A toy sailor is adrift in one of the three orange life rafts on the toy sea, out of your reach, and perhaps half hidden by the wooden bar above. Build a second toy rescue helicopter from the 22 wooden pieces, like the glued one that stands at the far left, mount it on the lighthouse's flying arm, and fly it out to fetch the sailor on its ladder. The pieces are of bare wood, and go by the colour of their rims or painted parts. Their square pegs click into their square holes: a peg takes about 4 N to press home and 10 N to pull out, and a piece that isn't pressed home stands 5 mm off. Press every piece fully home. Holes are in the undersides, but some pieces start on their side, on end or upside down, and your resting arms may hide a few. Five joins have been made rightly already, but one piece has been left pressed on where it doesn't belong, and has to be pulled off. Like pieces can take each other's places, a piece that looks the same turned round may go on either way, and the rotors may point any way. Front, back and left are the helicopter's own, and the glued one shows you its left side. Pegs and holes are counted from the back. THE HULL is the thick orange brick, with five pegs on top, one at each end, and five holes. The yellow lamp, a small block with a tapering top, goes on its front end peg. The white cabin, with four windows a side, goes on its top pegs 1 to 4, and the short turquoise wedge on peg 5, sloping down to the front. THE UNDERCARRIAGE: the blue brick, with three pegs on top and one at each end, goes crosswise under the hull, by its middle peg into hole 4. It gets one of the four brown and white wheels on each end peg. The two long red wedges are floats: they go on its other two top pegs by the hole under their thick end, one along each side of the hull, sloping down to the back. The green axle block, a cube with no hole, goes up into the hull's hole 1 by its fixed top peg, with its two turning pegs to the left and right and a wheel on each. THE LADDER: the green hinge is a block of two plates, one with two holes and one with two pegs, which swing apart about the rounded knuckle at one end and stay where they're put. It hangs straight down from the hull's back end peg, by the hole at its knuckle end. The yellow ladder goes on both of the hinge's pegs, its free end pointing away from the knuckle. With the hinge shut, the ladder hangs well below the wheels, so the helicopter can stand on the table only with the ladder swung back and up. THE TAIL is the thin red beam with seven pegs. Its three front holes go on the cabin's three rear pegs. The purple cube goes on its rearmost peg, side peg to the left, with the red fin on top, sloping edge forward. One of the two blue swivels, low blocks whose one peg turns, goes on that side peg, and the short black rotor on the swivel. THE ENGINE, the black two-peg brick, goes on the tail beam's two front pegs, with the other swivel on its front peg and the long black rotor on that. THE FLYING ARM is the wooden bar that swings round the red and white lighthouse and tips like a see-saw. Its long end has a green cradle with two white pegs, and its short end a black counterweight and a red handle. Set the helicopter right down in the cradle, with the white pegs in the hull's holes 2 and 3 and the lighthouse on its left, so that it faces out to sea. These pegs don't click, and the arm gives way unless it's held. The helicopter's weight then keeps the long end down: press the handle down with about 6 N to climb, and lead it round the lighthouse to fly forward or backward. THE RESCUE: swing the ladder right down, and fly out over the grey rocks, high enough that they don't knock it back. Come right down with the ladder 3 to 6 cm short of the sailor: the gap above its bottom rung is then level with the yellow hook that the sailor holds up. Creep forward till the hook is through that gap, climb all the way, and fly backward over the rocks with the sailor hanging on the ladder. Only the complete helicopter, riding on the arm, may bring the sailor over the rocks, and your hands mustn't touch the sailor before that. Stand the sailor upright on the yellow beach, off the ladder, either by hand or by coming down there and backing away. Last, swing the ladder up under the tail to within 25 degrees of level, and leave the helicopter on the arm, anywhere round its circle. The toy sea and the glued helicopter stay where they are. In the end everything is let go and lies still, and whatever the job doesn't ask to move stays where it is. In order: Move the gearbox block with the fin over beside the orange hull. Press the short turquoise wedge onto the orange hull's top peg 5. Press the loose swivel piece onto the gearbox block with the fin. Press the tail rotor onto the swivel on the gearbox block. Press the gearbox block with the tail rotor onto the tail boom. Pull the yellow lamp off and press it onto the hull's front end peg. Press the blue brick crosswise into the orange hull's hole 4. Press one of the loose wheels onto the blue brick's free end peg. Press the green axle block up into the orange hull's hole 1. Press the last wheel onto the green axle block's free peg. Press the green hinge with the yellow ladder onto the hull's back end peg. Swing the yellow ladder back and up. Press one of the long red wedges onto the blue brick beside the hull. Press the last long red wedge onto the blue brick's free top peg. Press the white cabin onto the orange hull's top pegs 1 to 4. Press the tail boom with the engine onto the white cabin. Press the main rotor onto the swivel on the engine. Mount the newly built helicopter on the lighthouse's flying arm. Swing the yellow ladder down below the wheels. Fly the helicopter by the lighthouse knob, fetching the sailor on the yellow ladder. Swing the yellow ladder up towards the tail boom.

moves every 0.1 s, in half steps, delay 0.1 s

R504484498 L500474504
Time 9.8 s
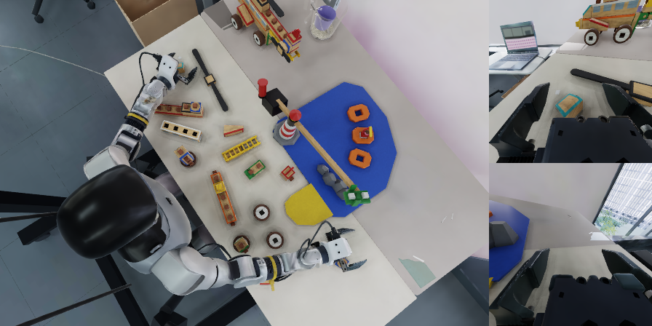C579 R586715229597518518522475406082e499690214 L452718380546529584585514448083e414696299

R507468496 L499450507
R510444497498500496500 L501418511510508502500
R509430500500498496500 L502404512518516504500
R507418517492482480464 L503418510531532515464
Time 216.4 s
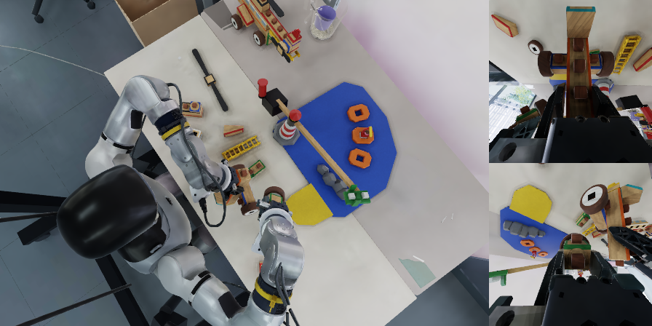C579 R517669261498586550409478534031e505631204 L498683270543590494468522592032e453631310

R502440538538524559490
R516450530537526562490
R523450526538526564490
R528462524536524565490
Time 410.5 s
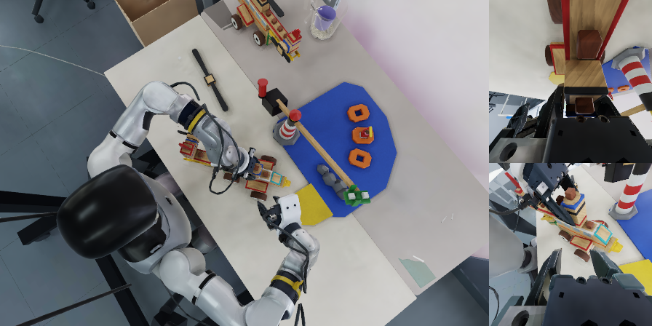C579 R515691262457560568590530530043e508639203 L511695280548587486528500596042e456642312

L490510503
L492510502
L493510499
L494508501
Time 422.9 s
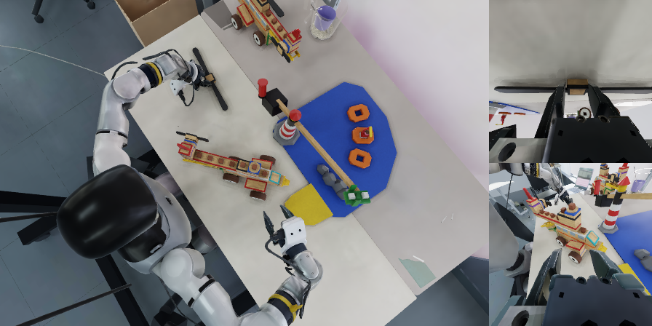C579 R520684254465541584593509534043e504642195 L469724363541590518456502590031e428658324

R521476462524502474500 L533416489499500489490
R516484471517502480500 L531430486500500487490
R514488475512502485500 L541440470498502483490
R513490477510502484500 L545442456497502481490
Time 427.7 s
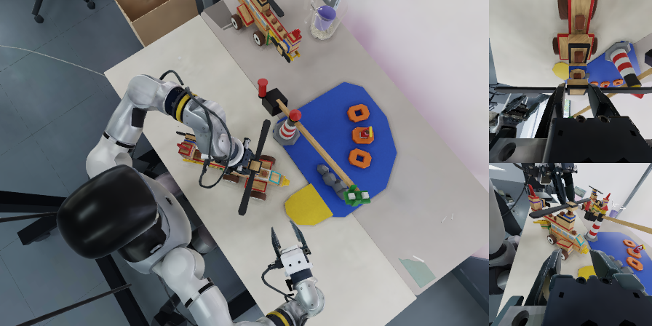C579 R524679246473534590593485534043e501643192 L506678281544589486528502596031e453634311

L510482497498498492490
L510484497499500494490
L508488498
L504492500
hold
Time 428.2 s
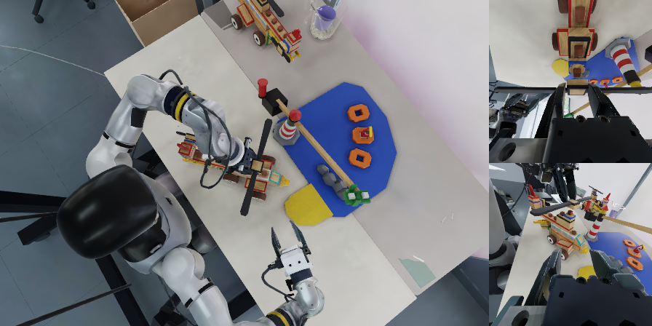C579 R524679246473534590593485534043e501643192 L507676281546587485527501596031e452634311

hold
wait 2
L496504502501498497490
L495510503500494496490
L489514501500494496490
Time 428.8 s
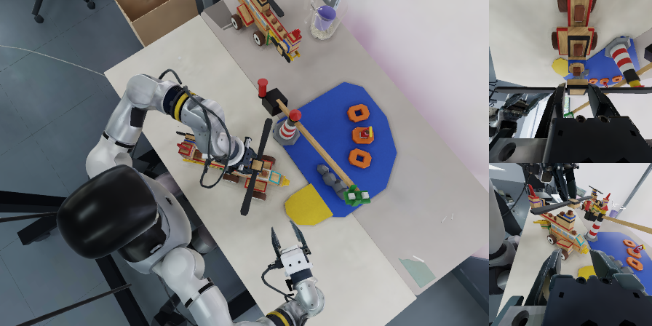C579 R524679246473534590593485534043e501643192 L507676282548587487526500596031e452634312

L493512499
L494512497
L495514496
L496514497
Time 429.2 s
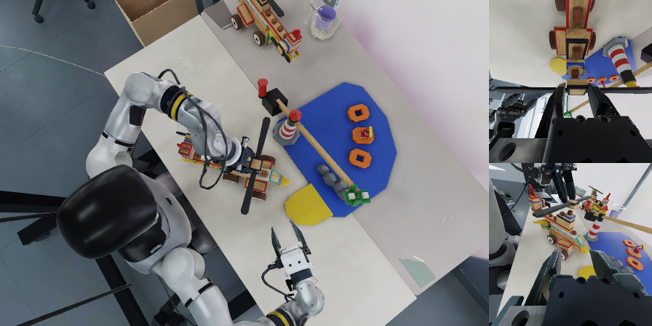C579 R524679246473534590593485534043e501643192 L506677282550586487525500597031e451635313

L497510499
L497508499
L497508499
L497508499
L496508500
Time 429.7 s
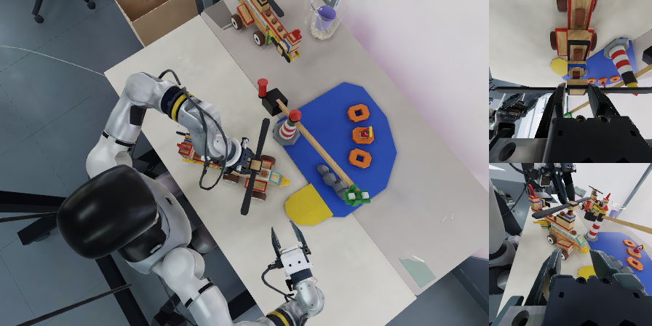C579 R524679246473534590593485534043e501643192 L506678282550586487525501597031e451635313

L497504499
hold
hold
hold
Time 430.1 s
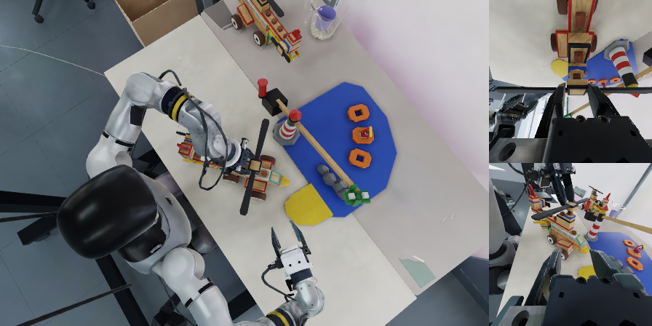C579 R524679246473534590593485534043e501643192 L506679282549586487525500597031e451635313

hold
L500502500
L498506501
L498506501
L498504501
L501502502
L501502502
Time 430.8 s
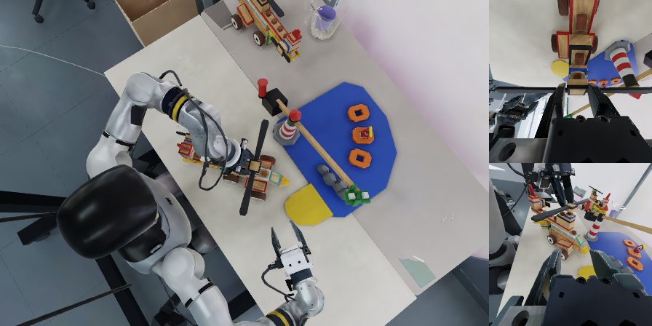C579 R524679246473534590593485534043e501643192 L506679282549586487525501597031e451636313

L500504500
L500504500
L497506499
L496506500
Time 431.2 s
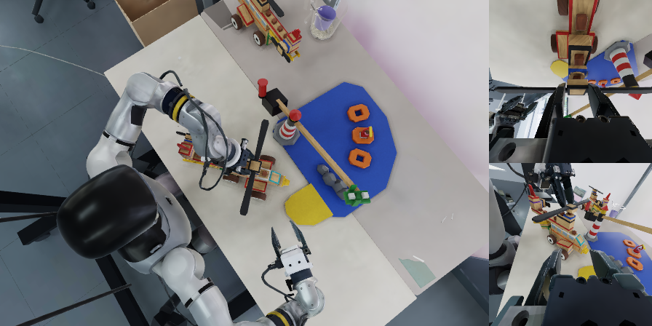C579 R524679246473534590593485534043e501643192 L506680282549586487525501597031e451636314

L496508500
L496510500
L497506499
hold
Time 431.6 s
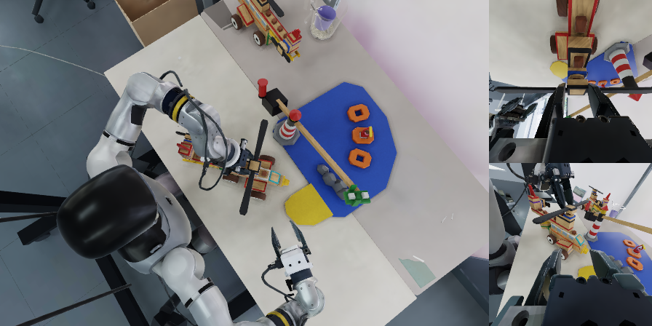C579 R524679246473534590593485534043e501643192 L505681282549586487524500597031e451637314

hold
hold
L497510499
L497520499500500504490
L493526499501502506490
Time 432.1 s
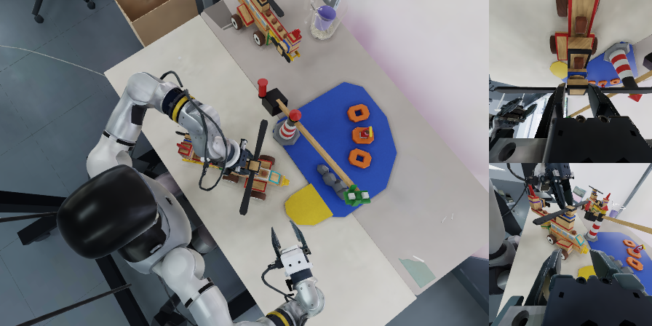C579 R524679246473534590593485534043e501643192 L505682282549586487524501597031e451637314

L490532498500502509490
L490528498503502510490
L491526500507502510490
L490524498503502505490
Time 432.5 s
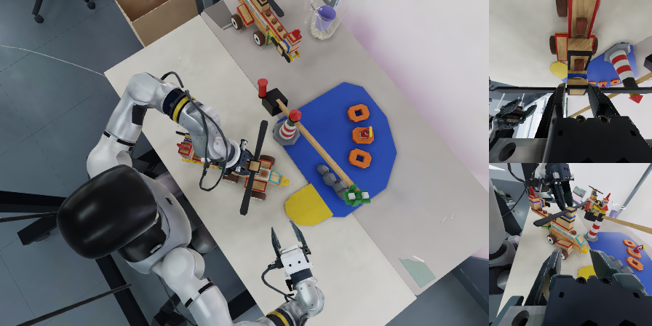C579 R524679246473534590593485534043e501643192 L506682282550586488525499597031e450638315

L490524498494502501490
L489522497492502506490
L492520497494502514490
L490522498501502515490
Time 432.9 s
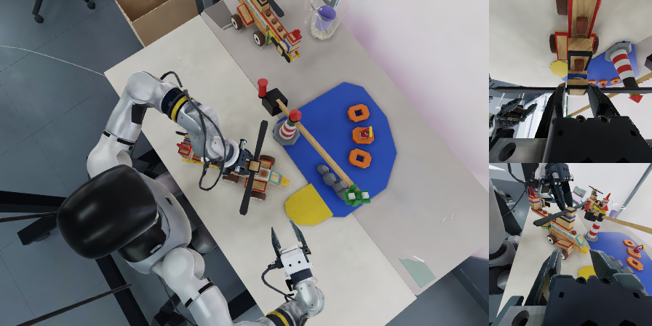C579 R523679246473534590593485534043e501643192 L506682282551585486525501597031e450638315

L489522501503500510490
L496510500504500503490
L500502500502500499490
L501496497
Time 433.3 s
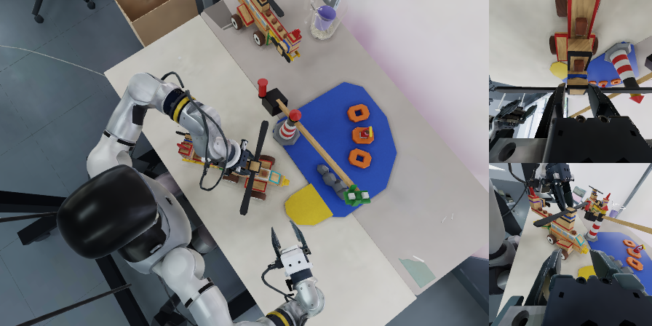C579 R523679246473534590593485534043e501643192 L506683282550586487525500597031e451638314

L502492499500500500490
L502494499
L502494499
L502494499
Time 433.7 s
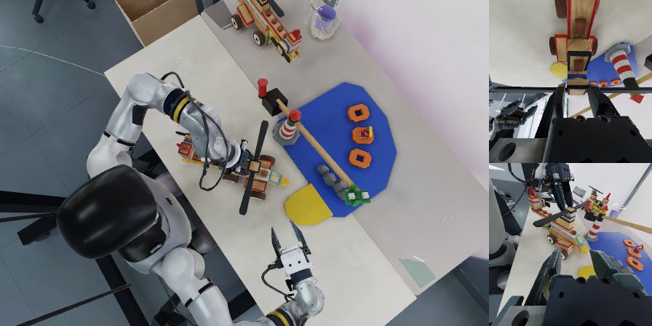C579 R523679246473534590593485534043e501643192 L505683282549586487525500597031e451638314

L502494499
L502494499
L502494499
L502494499
L504496500
L504496500
L504496500
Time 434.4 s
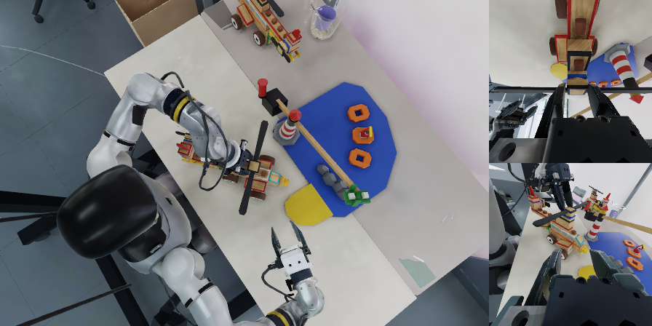C579 R523679246473534590593485534043e501643192 L505682282548587487525500597031e451637314

L503496501
L503496501
hold
hold
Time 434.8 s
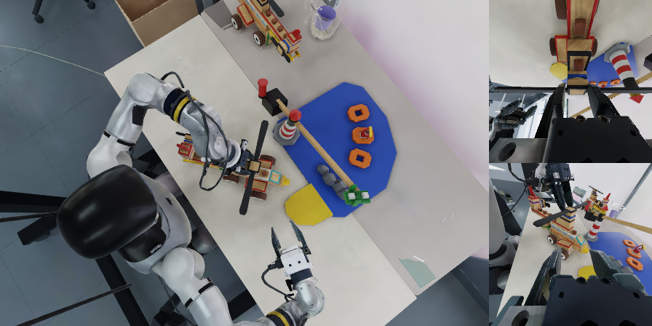C579 R523679246473534590593485534043e501643192 L506682282549586487525500597031e451637314

hold
hold
hold
hold
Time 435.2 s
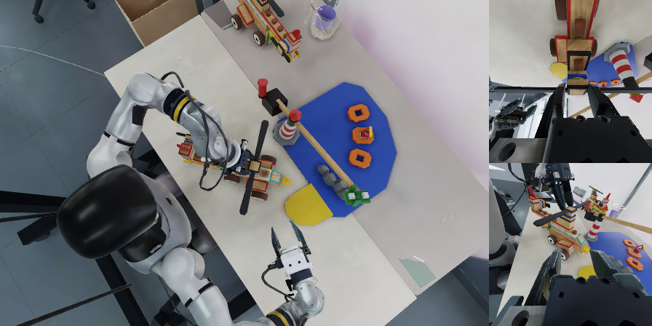C579 R523679246473534590593485534043e501643192 L506682282549586487525500597031e451637314

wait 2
L500502500
hold
L499502498500486500490
L498502496500474500490
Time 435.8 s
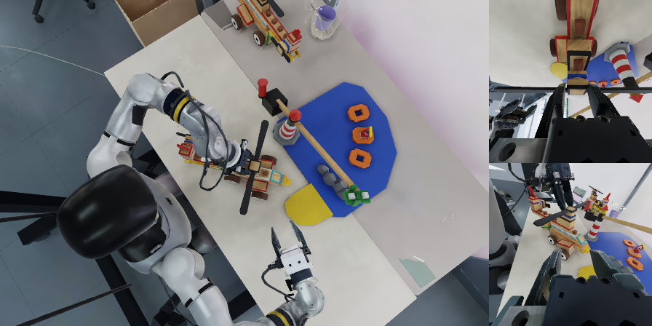C579 R523679246473534590593485534043e501643192 L506682282549586488524500597031e451637314

L496504493498458501490
L495506494499452503490
L494508492497444504490
L495506494497440504490
